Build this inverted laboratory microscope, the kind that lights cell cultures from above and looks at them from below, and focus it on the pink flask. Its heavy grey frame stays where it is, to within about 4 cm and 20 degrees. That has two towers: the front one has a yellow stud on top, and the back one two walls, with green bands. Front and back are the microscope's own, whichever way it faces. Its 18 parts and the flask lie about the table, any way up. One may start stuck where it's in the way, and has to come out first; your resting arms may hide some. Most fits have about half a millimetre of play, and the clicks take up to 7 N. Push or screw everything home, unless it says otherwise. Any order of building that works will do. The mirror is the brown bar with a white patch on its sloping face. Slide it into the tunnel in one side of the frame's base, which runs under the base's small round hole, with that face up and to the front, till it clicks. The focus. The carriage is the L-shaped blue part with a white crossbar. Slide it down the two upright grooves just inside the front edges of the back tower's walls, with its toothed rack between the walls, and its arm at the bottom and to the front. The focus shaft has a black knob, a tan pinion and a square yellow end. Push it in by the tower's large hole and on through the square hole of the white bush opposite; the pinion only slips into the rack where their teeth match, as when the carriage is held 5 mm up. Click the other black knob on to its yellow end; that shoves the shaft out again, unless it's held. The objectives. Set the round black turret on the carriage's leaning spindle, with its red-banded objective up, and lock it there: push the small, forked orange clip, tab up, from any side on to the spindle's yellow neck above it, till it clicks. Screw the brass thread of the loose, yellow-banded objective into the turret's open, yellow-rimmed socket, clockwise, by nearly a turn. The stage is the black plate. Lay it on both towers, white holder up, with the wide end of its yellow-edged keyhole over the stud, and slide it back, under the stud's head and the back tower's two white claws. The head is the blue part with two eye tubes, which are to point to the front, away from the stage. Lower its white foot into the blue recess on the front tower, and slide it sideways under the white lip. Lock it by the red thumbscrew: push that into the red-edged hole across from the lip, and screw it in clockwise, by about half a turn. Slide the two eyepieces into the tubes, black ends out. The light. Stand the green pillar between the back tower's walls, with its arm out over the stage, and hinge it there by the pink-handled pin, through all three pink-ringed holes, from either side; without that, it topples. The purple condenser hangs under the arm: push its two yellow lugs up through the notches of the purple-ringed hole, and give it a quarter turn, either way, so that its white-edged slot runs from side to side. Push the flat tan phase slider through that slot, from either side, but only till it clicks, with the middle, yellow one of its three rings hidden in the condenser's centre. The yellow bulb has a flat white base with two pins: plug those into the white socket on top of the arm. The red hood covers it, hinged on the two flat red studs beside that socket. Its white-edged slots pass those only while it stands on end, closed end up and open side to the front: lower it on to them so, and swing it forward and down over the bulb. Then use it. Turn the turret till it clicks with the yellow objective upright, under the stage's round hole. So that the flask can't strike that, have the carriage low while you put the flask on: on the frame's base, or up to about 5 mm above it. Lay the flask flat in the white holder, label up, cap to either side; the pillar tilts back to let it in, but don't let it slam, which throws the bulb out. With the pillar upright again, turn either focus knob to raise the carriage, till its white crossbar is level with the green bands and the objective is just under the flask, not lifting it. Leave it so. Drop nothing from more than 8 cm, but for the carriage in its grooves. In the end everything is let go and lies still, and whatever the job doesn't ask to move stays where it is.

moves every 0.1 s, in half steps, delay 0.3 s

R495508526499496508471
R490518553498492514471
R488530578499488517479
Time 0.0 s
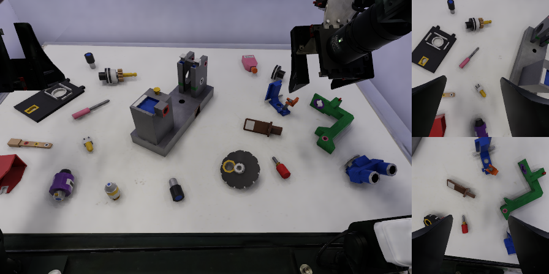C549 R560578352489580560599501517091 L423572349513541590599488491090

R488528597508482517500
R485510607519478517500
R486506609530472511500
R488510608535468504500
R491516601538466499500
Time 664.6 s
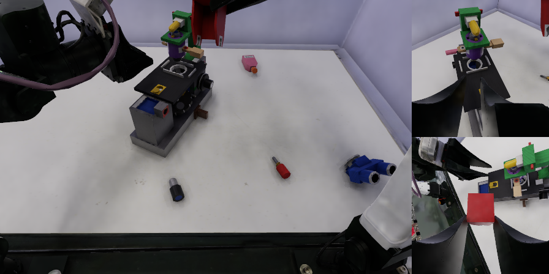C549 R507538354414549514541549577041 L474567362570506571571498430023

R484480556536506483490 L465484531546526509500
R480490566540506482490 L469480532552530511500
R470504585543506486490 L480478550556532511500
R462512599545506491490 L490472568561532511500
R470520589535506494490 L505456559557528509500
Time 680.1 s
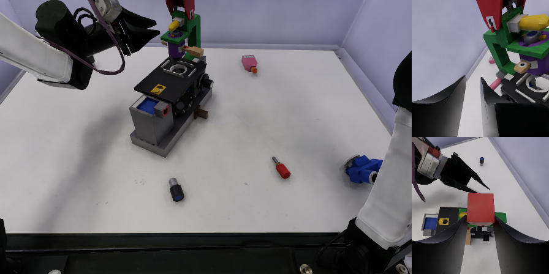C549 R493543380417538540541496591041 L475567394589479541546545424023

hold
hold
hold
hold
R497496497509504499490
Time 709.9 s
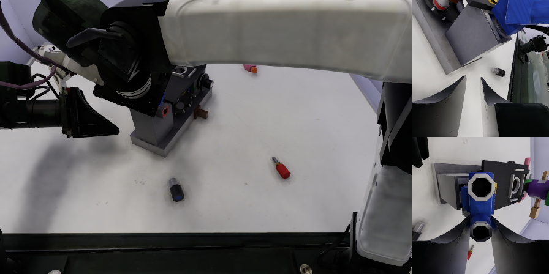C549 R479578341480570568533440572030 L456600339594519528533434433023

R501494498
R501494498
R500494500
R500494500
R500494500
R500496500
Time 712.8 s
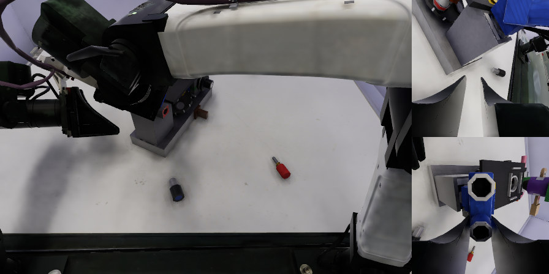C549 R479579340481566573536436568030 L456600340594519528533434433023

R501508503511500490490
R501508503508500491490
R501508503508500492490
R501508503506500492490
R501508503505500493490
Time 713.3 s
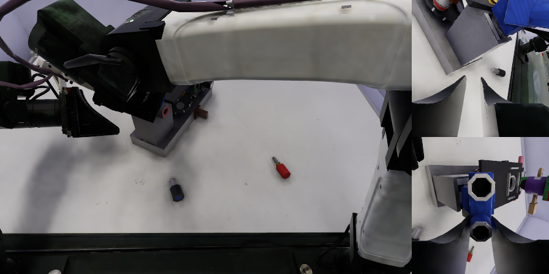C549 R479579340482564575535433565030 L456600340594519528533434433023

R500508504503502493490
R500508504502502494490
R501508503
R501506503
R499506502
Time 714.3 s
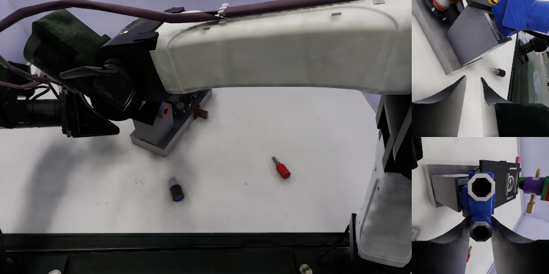C549 R479580340484562577533430563030 L456600340594519528533434433023

hold
hold
hold
hold
hold
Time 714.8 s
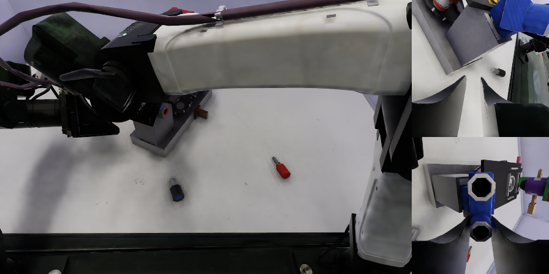C549 R479580340484562577532429563030 L456600340594519528533434433023

R496496500
R491496501498500504490
R488494502
R485494500499498506490
R482492501501498509490
R480492502502498512490
R475490502502498512490
R473490502501498513490
R473490502501498513490
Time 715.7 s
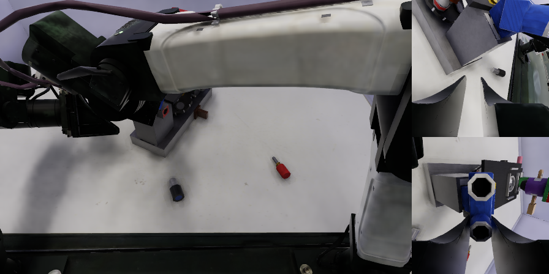C549 R479580340485562577531429564030 L456600340594519528533434433023

R475490502503498514490
R475490502503498514490
R475490502501498513490
R475490502501498513490
R478490501501498513490
R478490501501498513490
R480490500502498512490
R481492498502498512490
R487490499501500507490
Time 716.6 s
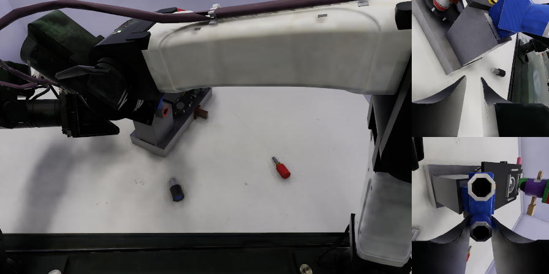C549 R478580340485562577532430564030 L456600340594519528533434433023

R488490502501500507490
R495492502502500505490
R497494501501500503490
R503496499502502501490
R507498499501502498490
R507498499501502498518
R506498501501502498518
R507498499501502498517
R517506496499502493500
R527516492496500485500
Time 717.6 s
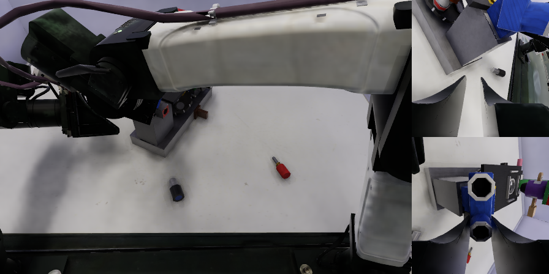C549 R477580341483562577534430563037 L456600340594519528533434433023

R530520491495500482500
R531520489495500482500
R531520489495500482500
R528518490496500483500
R527508483497500486500
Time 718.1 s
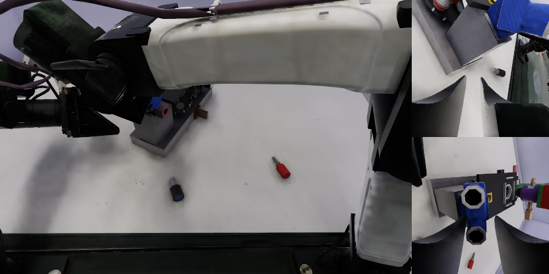C549 R474578342480559578537431562046 L456600340594519528533434433023

R523498477498500490500
R519484471
R513472464
R513458460
R516450459505504504500
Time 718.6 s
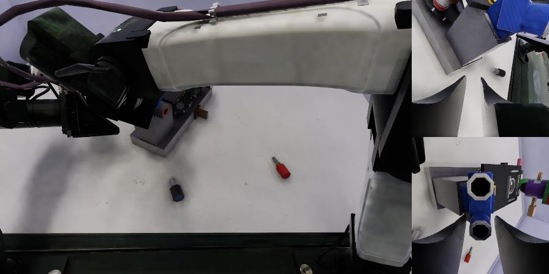C549 R478581339485563576531430564046 L456600340594519528533434433023

R531444463503508508500
R545442467503510512500
R570446480501516518493
R590458489502520520493
R599476493498522519495
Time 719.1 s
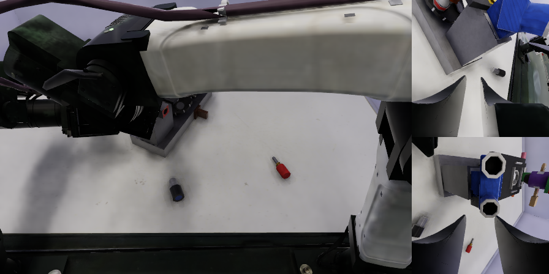C549 R481577331485565575531431566046 L456600340594519528533434433023

R599492493498522519500
R597502496496524520500
R596508495496524520500
R588512492496524524500
R584518488496522524500
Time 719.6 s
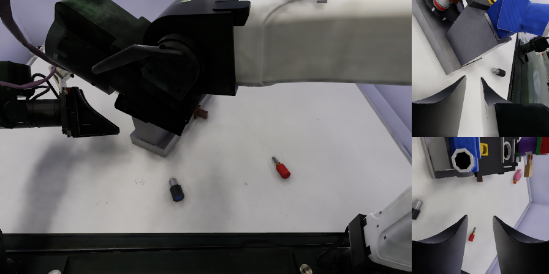C549 R496572328485564575543436563040 L456600340594519528533434433023

R580524487495520526500
R574530486494520528500
R569534486494520528500
R565538486494520528500
R561546485494520528500
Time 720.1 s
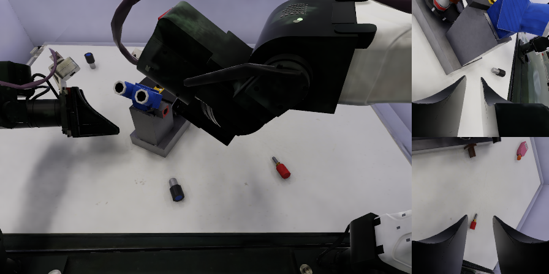C549 R516575325489565575557442558040 L456600340594519528533434433023

R558550486494520528500
R555554484495520526500
R550558485497520527500
R546562485497520527500
R546566485497520527500
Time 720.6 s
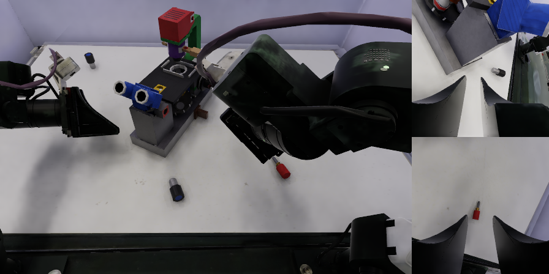C549 R534584321491566574572453551040 L456600340594519528533434433023

R538566488497520527500
R530564491498518525500
R520558493497514523500
R507538499498510519500
R501532503500508515500
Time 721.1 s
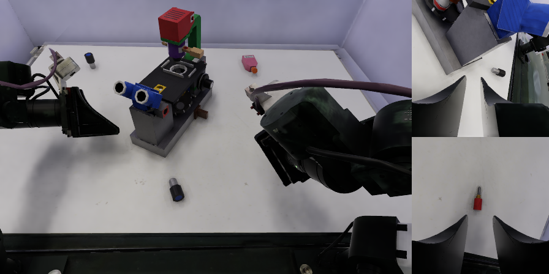C549 R545596317492567574583463542040 L456600340594519528533434433023

R497528503500506515500
R498530504501506513500
R500526504499504513500
R493514506501502509500
R492512508501502509500
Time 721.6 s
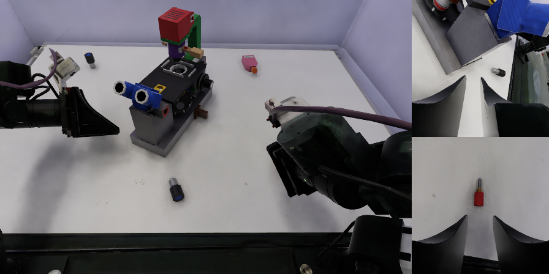C549 R549604316492567574588469537040 L456600340594519528533434433023

R491514507501500507500
R495518507501502507500
R495516507501500507500
R493512510503500508500
R490510513504500506500
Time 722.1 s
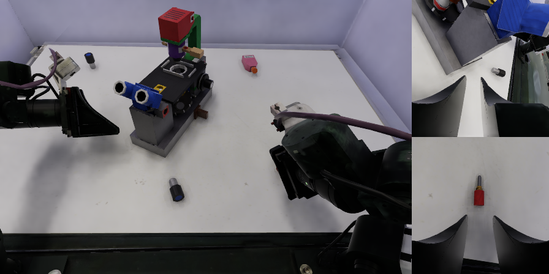C549 R551607316492567574590472535040 L456600340594519528533434433023

R491508511
R489504510
R492502509
R492504508
R493504506
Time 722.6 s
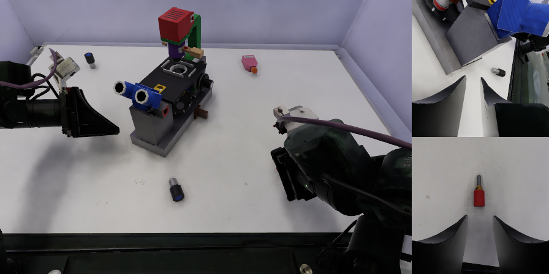C549 R551609316492567574591475533040 L456600340594519528533434433023

R493504506
R494504504
R497502503
hold
hold
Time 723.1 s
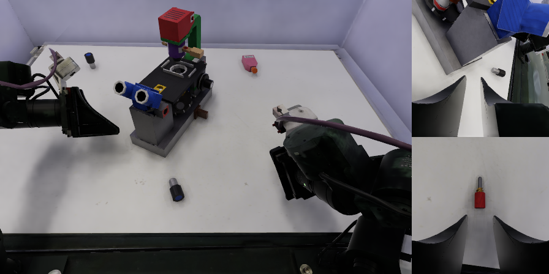C549 R550609317491566575591475533040 L456600340594519528533434433023

hold
hold
R500504504
R501508509
R499510513
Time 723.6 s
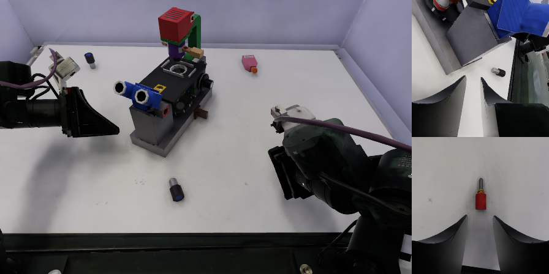C549 R550610318491566575591475534040 L456600340594519528533434433023

R496512514
R493510517
R492504514
R492504514503498503500
R492504514505498504500
R493508517
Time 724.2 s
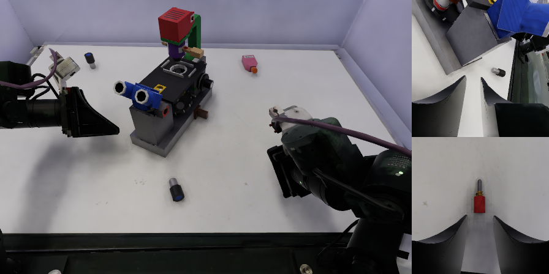C549 R551612320492567574591474533040 L456600340594519528533434433023

R493510517
R492508518
R491504516
R491502516
R491504516
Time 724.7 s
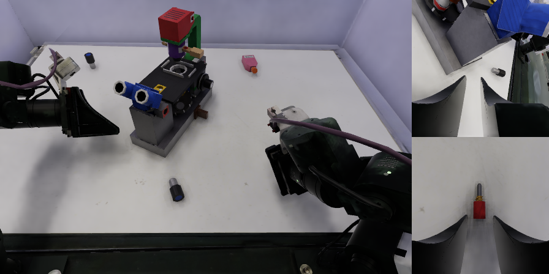C549 R550615322492566574591474533040 L456600340594519528533434433023

R491506516
R492506514
R492504514
R492504514505498504500
R493502512
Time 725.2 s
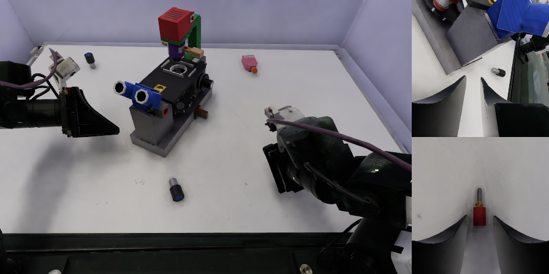C549 R550616324492566575591474533040 L456600340594519528533434433023

R494500508
R496496505
R497498503
R497498501
hold
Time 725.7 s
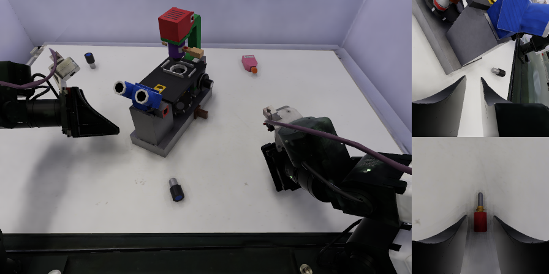C549 R550617326491565575591475533040 L456600340594519528533434433023

R497498501
hold
R497498501500500500460
R499498502500500500460
R499498502500500500474
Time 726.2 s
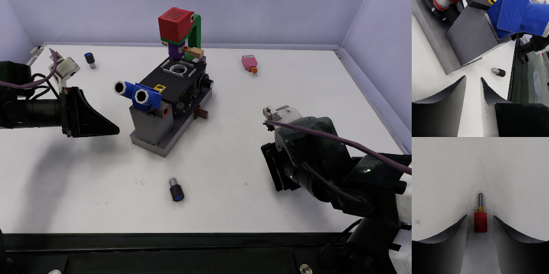C549 R549617326490565575591475533040 L456600340594519528533434433023

R499498502500500500480
R499498502500500500480
R499498502500500500480
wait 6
R498482499
R498464499
R488448508507492494490
R475438518511482490490
R463444525517472481490
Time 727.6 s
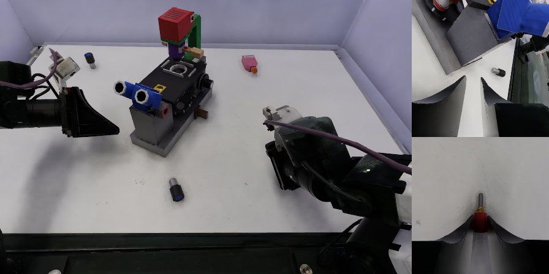C549 R549617326491565575591475533021 L456600340594519528533434433023

R456454531521466476490
R448460534527462472490
R441456540533462475490
R433444543538462477490
R431438544542464479490
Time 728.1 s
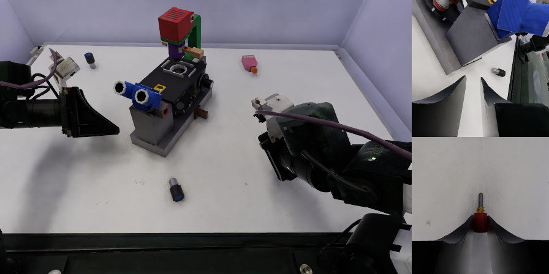C549 R545610329485562577584466543021 L456600340594519528533434433023

R427434543545464480490
R425432542545466482490
R425432537547466483490
R425430533547468483490
R424430526548468484490
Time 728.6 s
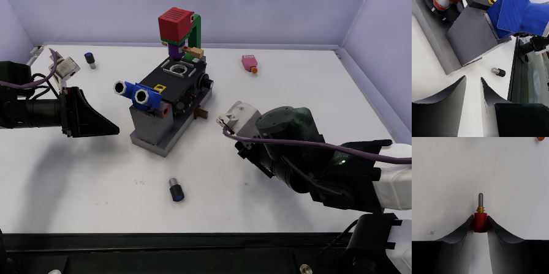C549 R533608333474554580560443557021 L456600340594519528533434433023

R423430521548470484490
R424428515550470485490
R425428511550472485490
R426428505552474485490
R428428501552476485490
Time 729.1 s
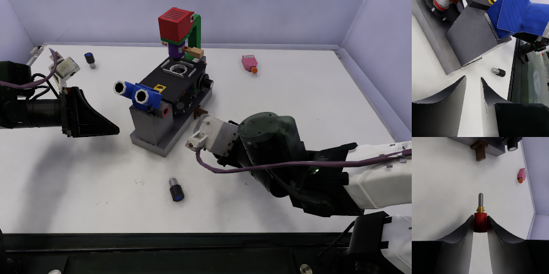C549 R521603336463542583536424554021 L456600340594519528533434433023

R430428496554476486490
R432426490553478488490
R434426487552480490490
R439430485549482493490
R451434488540488498490
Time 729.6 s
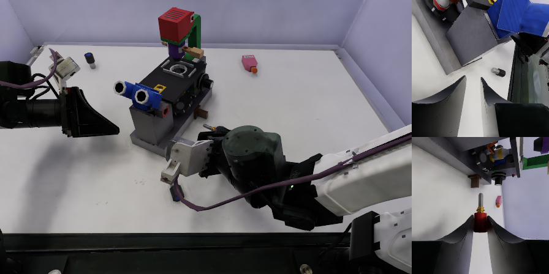C549 R510598336452529583514409540021 L456600340594519528533434433023

R457438494534492502490
R459442500530496506490
R461450500525498507490
R468460499521498507490
R471462501520498504490
